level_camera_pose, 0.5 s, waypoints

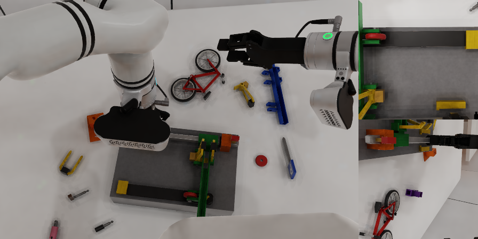R 89 570 400, -81 48 34, -51 -86 0, 32. L -62 671 292, 0 100 -1, -99 0 12, 15. Camera 753, 0 91 43, 100 0 0
R522642350419548534449414500032 L484668323500600499401500512015

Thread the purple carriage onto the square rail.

R522642350419548534449414500033 L484659326502600503401502514015
